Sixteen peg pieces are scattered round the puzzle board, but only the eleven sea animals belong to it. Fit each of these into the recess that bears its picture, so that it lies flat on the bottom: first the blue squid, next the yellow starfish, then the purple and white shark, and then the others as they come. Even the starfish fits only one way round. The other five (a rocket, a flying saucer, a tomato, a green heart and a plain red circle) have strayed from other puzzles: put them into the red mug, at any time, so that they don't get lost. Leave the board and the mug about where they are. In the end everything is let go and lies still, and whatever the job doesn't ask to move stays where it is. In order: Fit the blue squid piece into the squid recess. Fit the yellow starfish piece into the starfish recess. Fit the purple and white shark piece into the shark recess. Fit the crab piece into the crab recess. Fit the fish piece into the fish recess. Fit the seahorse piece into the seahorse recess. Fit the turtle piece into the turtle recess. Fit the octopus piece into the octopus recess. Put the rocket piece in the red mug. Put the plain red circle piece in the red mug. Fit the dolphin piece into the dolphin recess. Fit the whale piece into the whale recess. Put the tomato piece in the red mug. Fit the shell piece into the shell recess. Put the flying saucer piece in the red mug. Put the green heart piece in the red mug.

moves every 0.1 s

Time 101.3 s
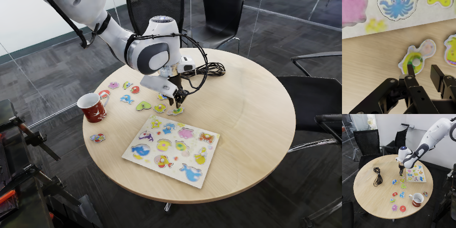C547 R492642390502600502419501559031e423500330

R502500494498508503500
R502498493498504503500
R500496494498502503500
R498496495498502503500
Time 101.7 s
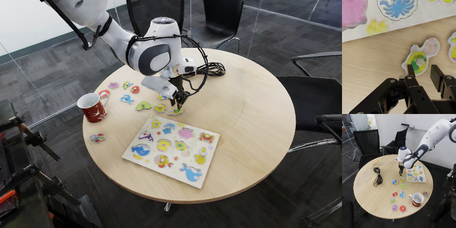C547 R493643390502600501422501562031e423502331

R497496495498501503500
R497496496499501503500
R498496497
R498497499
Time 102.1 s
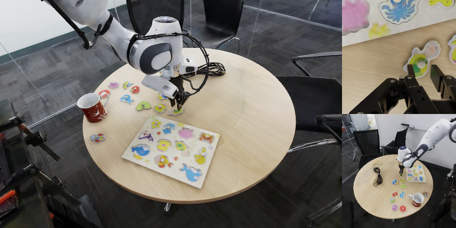C547 R493642389501600499422501563031e423502330

R497497500
R497497501
R497498501
R498498500
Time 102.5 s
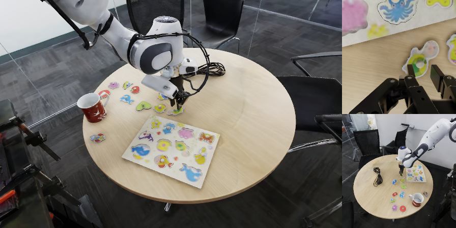C547 R493642389500600500423500563031e424502330

R499498499
R499498499
R499498498
R499499498
R498500498
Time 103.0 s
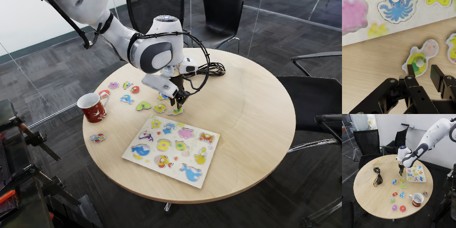C547 R493642389500600500423500563031e424501330

R498500498
R498500499
hold
hold
hold
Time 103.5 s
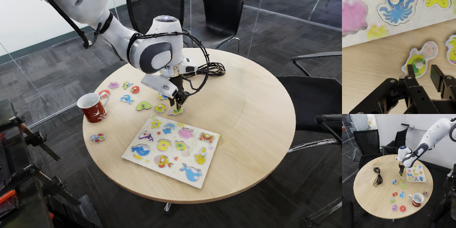C547 R492642389499600500423500563031e424501330

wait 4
R501505501
R501509501
R501513501
R501517502
R502519502
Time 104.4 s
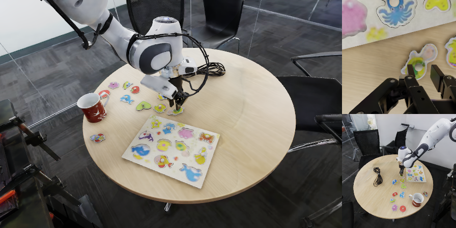C547 R491643388499600499422499563031e424501330

R503519503
R505516504
R508513506
R509511507
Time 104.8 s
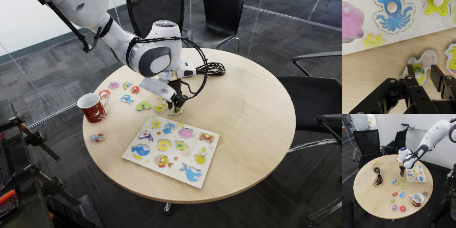C547 R490645387498600499422499563031e424502330

R510510507
R510510507
R509510507
R509509506
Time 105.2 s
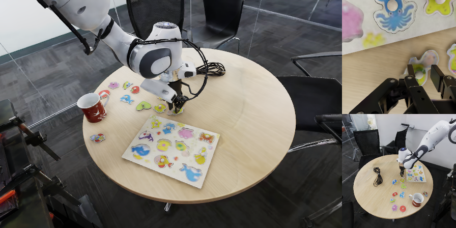C547 R491646388498600499422499563031e424504330

R508505506
R507501506501500498470
R505499505500500498470
R502499502500500499473
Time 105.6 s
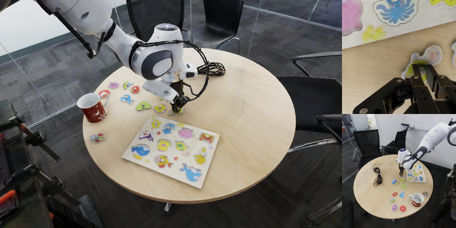C547 R492647389499600500422499563015e424507330

R500499500499500499483
R500495498499500500487
R500491497499500500487
R500475496499499500487
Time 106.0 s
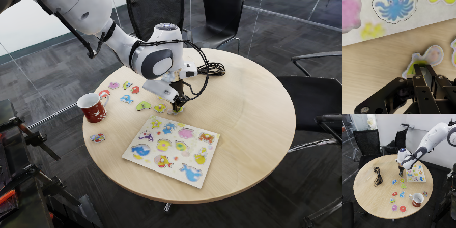C547 R493647390500600500422500563013e424506330

R500459494499497500490
R499451482499485500490
R495447468499474501490
R492459448500457502490
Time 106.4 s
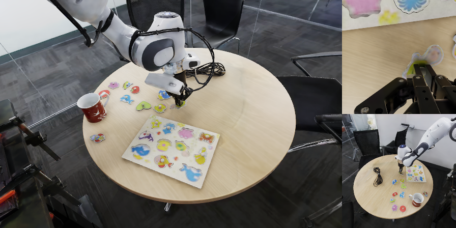C547 R497638388503600501413502549013e425500328

R489471434501445503490
R488484426501436504490
R486493425502432504490
R485500429502430504490
